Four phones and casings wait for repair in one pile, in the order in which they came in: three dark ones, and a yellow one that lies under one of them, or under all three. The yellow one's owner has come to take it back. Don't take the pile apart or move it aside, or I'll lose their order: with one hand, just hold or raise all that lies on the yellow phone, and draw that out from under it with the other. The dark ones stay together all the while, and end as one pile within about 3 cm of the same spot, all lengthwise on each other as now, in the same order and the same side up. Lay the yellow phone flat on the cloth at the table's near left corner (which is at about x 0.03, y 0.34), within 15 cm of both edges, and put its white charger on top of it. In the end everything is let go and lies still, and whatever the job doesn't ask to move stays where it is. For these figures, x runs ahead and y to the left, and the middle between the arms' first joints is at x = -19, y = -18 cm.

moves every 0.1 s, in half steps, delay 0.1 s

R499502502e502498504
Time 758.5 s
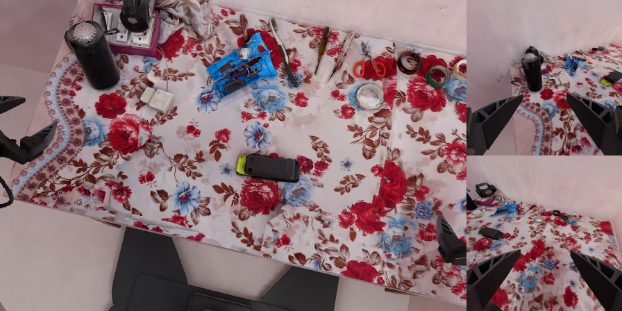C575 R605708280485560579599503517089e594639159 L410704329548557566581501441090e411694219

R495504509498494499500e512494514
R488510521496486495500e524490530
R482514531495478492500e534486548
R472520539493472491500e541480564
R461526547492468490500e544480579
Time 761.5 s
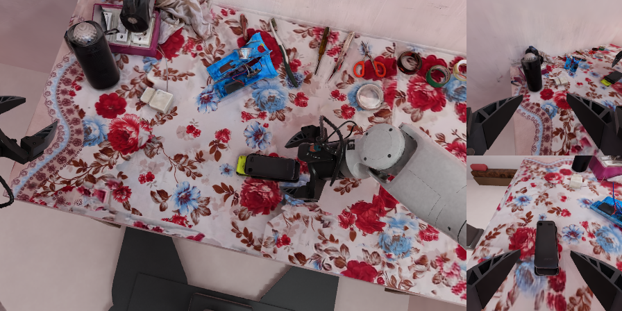C575 R530740309437577510516501599089e594640245 L410705329548557566581501441090e411694219

L569508525499516497500e501502526
L589508530499522497500e501502533
L607510531498526499500e501502542
L623510529498530499500e500500547
L636512522497532501500e501498549
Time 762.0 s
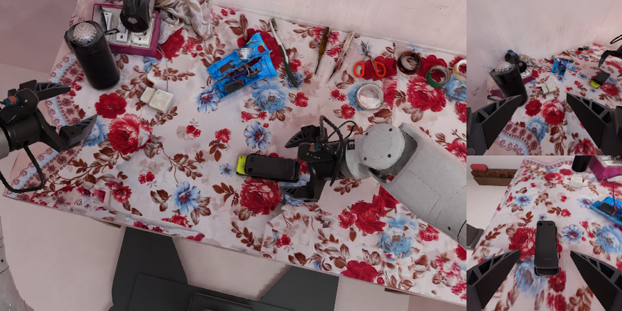C575 R530740309436577510516501599089e594640245 L433708335561557555568498427090e412695227

L642514515496536502500e501496554
L646518505497538505500e501494557
L643522494497538510500e504492556
L637526481497538512500e504490556
L627530473498538515500e502488555
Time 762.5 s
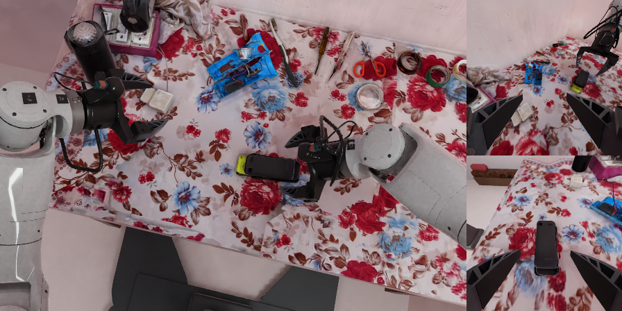C575 R530740309436577510516501599089e594640245 L469713336572562531542497409090e412694240

L614538465499536518500e501486554
L599544459499536521500e500484551
L582550456499534521500e501482549
L563552456498530522500e501482545
L547552456500528523500e501482542
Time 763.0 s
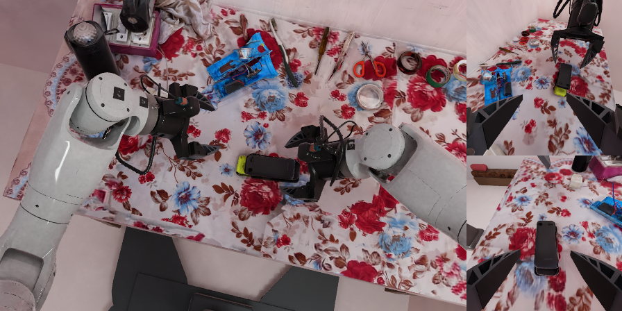C575 R530740309436577510516501599089e594640245 L495725325567574508512500401090e413690252

L533550459501524522500e499482537
L520548466502522520500e498482531
L510544471500518519500e500484528
L503536479501514514500e498488522
L499526486502510513500e498490515
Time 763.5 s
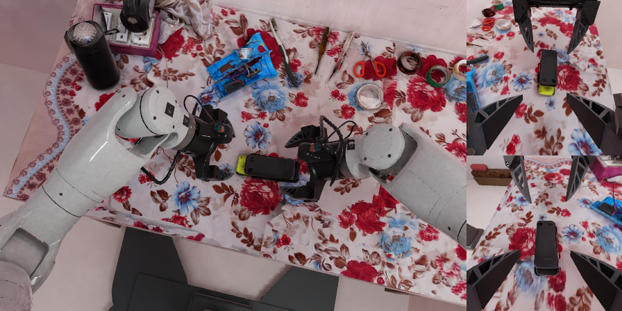C575 R530740309436577510516501599089e594640245 L501737315554584496492500400090e413686260

L497516493500506507500e499494509
L498506499e500498504
hold
hold
hold
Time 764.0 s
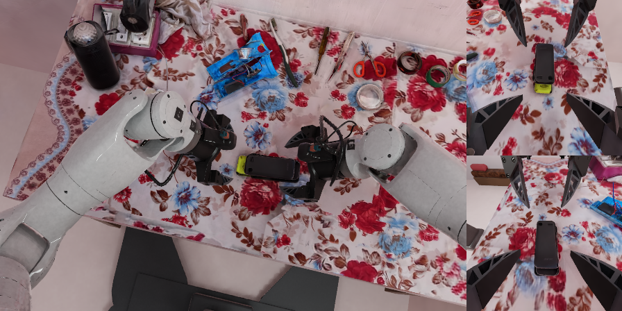C575 R530740309436577510516501599089e594640245 L501740314550587494489500401090e413685262

hold
R495508501500500500487 L506510501500504500488
R486518504500502500487 L512520503500506500488
R484520504500502500493 L517522503500506500493
R486518504500500500490 L515520502500506500489
R488516505501500498490 L516518500500504500490e506494513
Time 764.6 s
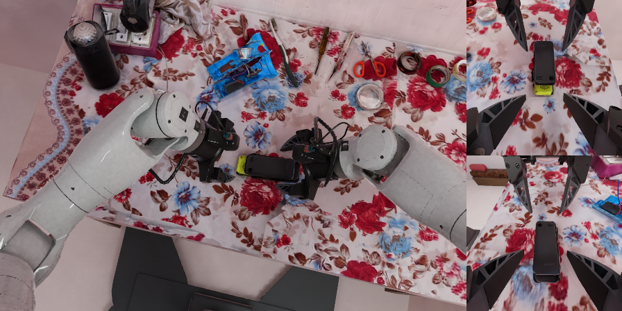C575 R528743310436577510516501599075e592642247 L503744314549587492485499401076e415685263

R489516503501500498494 L514518499502502501495e505494512
R490516501 L509516501
R492516502 L508514502500502500500
R492514502 L511512502
R495508501 L507506500
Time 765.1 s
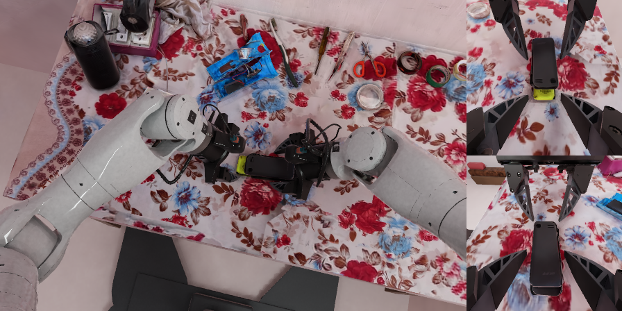C575 R525746310437577510516500599068e590644249 L506748314549587491482500402069e417685265

R496506502 L508506498
R495506504 L507510500
R493508503 L508512498
R493508500 L508510498
R495508501 L507508497
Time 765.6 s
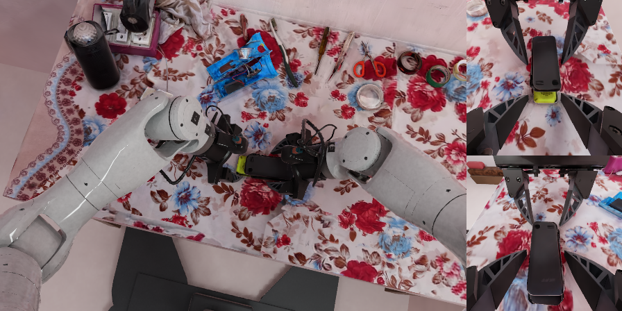C575 R523748311437577510516500599068e589646250 L507750314549587491482500402069e418686265

R495508501 L507510497
R496504502 L505508499
L504504498
hold
R500500500500500500466 L501500498500500500463
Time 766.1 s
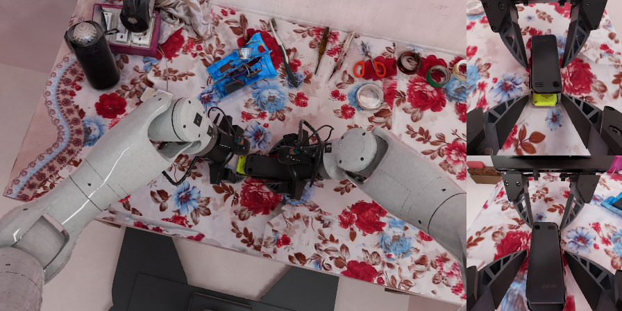C575 R522749311437577510516500599067e588647250 L508751314549587491482500402069e419686265

R500500500500500500466 L501500498500500500463
R500500500500500500479 L501500498500500500477
R500500500500500500485 L501500498500500500491
R500500500500500500485 L501500498500500500491
R500500500500500500485 L501500498500500500491
R500494500 L501496498
R500488500 L500494500
